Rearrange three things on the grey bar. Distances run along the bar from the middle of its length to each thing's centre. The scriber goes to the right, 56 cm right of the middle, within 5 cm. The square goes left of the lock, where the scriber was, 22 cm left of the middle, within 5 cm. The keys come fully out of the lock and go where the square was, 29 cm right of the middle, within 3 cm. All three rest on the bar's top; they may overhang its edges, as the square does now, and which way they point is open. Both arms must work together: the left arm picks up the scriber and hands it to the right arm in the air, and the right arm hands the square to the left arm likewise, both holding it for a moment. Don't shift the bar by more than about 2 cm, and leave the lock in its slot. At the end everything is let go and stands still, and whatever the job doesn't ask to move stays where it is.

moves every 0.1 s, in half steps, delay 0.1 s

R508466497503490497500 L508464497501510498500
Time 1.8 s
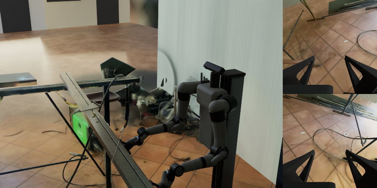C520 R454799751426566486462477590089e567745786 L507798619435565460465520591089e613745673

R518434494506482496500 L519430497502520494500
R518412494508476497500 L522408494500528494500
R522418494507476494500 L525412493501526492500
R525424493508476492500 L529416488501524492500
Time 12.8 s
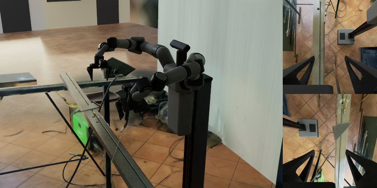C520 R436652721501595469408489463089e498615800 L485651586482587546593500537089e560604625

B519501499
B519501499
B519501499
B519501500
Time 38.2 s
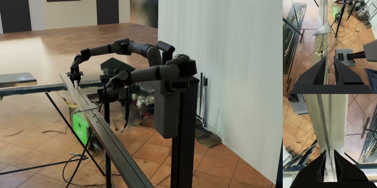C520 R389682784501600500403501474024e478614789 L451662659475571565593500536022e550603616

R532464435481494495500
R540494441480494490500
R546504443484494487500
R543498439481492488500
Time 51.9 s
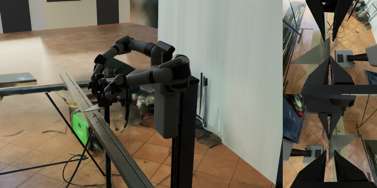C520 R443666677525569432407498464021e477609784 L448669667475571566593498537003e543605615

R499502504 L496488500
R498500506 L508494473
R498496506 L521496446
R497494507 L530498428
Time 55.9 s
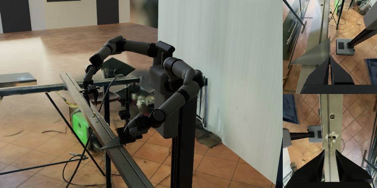C520 R433673671518596478407510465030e466604755 L479680587471571564591500540003e558615609

R494496504 L504504500
R497496503 L504504500
R497496501 L504504500
hold
hold
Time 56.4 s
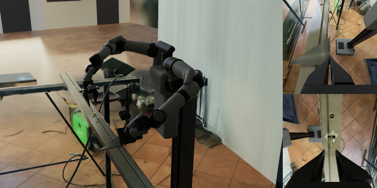C520 R433673671518596478407509465030e466604755 L479681587472571564591500540003e558615609

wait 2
L501498498500500500518
L501498498500500500518
L500498500500500500514
hold
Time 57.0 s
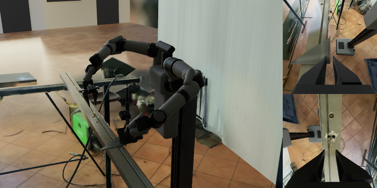C520 R432673671518596478407509465030e466604755 L479681586471571564591500541018e558615609

hold
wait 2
R501520503500500500491 L503474493
R500540504500500500491 L506452485
R500546504500500500494 L514438482
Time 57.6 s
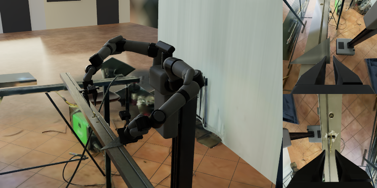C520 R432674671517596478406509466024e466605755 L480680586472571565592500540019e558615609

R506536502 L514434480
R504518495 L518446481
R505510493 L517458485
R504510495 L513464488
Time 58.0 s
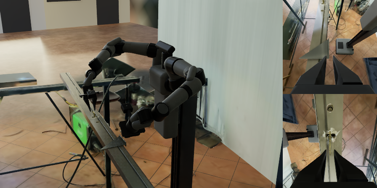C520 R432680672517596479406510467021e464607755 L482671583472571564592500540019e560613610

R504508495 L512468492
R504506495 L509472493
R504506495 L507474492
R503506497 L507476492
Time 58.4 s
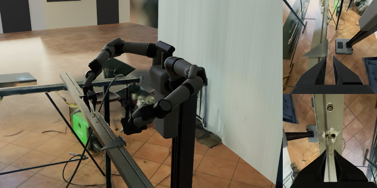C520 R432681672518596479406510467021e464608755 L484667582472571564592500540019e561612611

R503506497 L508476495
R504504495 L508474495
R504504495 L507476494
R504504495498498499479 L504482495
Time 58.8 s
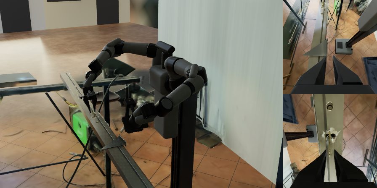C520 R432682672518596479406510467021e464608755 L485664581472571564592500540019e561611611

R503502497498498499479 L503488499
R503502497498498499491 L503490499
R503500497 L503490499
R503500497 L503490499
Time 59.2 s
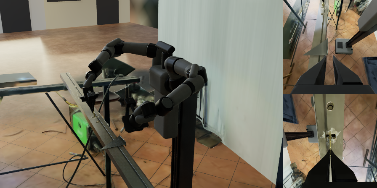C520 R432682672518596479406510466002e464608755 L485663580472571564592500540019e562611611

L503492499
L500494500
L500494500
L500496500
hold
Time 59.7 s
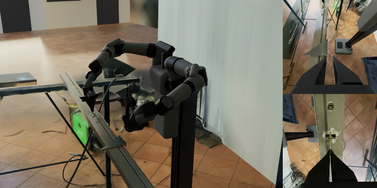C520 R432682672518596479406510466002e464608755 L486663580472571564592500540019e562611611

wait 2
R501482498
R501466498
R502452501
R499440497
R495430502497500507499
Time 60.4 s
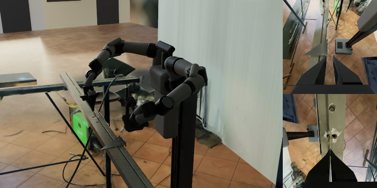C520 R433679672518596479407510465001e465607756 L486663580472571564592500540019e562611611

R494430510495500513499
R489456528489502522499
R485480539486502531499
R484494547485502533499
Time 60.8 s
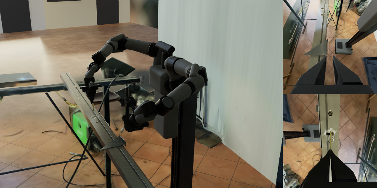C520 R431670674506596474407497464001e469602761 L486663580472571564592500540019e562611611

R482500551487502534499
R479496548484500535499
R480496546486500535499e537506566
R479496548486502535499
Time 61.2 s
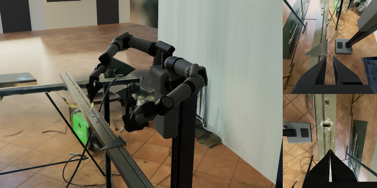C520 R428671683484592464411471465001e476602774 L486663580472571564592500540019e562611611

R482500547484502535499
R481502548485502533499
R481502550485502533499
R482498547484502535499
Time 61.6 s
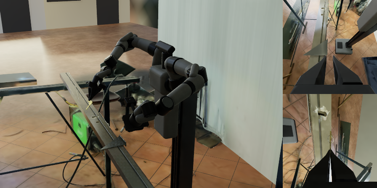C520 R424672691462580454422446470001e484604785 L486663580472571564592500540019e562611611

R484502547487502534499
R484502547487500534499
R482500547484500535499
R482500547485502533499
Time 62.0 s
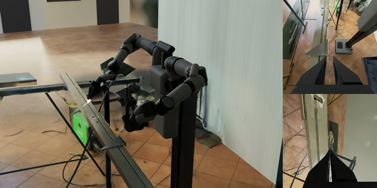C520 R421673699444563446438425476001e491607791 L486663580472571564592500540019e562611611

R485502545487502534499
R485508539489502528499
R487516534492502521499
R487516529494502517499
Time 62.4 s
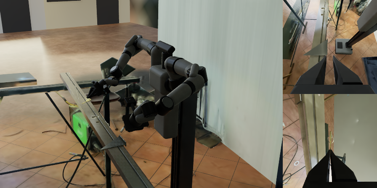C520 R419674706433544440456412484001e494609794 L486663580472571564592500540019e562611611

R492512521496502511499
R493512512
R493510506
R494512504
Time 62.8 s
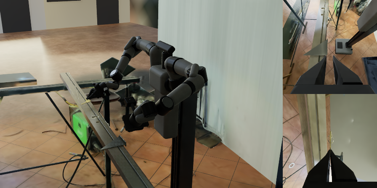C520 R418677709430538440462409487001e492611795 L486663580472571564592500540019e562611611

R496514505
R496514505
R495510507
R493504506
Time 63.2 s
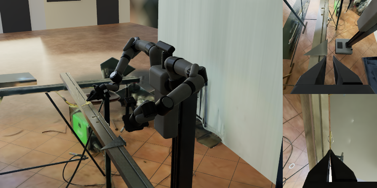C520 R418680709430538439462409488001e490612794 L486663580472571564592500540019e562611611

R493500506
R493498506
R493496506
R493496506
R496496505
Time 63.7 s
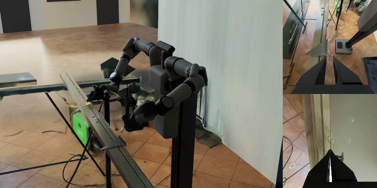C520 R418681709430538440461409487001e490613794 L486663580472571564592500540019e562611611

R497496503
R499496502 L500496500
hold
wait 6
R500498500500498500516
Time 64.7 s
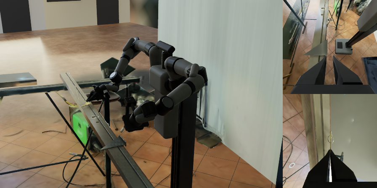C520 R418681709430538440462408487001e490613794 L486663580472571564592500540019e562611611

R500498500500498500516
R500498500500500500513
hold
hold
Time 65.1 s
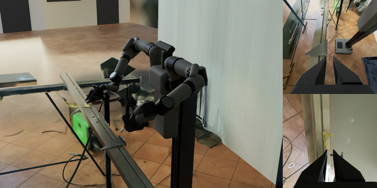C520 R417681709430538440462408487016e490612794 L486663580472571564592500540019e562611611

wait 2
R516488513
R532480527
R542464536501500496500
R541452537502500494500
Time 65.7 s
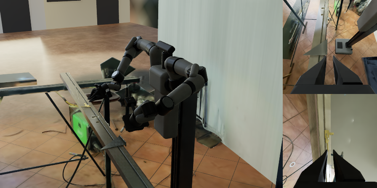C520 R422679713430539440461409486016e497611796 L486663580472571564592500540019e562611611

R536418533506500485520
R532396529510500474520
R513414516505500487512
R502460507
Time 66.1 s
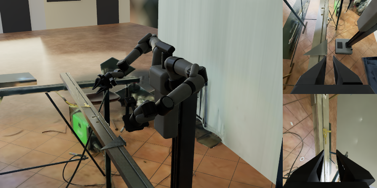C520 R428665719436551442450415481034e518608801 L486663580472571564592500540019e562611611

R504508500
hold
R503500497
R503500497
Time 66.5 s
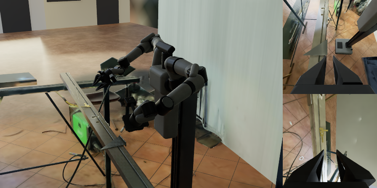C520 R429663720436551443450416481035e522608801 L486663580472571564592500540019e562611611

hold
hold
hold
hold
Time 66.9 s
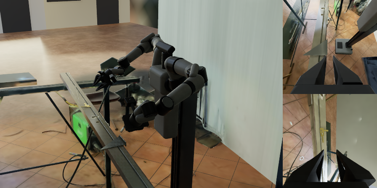C520 R429663720436551443450416481035e521608801 L486663580472571564592500540019e562611611

hold
hold
hold
hold
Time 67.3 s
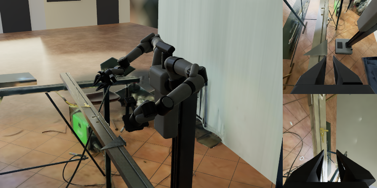C520 R429663720436551443450416481035e521608801 L486663580472571564592500540019e562611611

hold
hold
hold
hold
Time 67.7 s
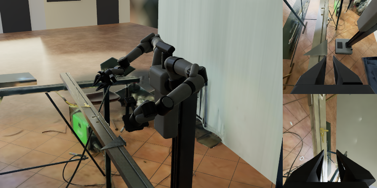C520 R429663720436551443450416481035e521608801 L486663580472571564592500540019e562611611

hold
R500496500
done
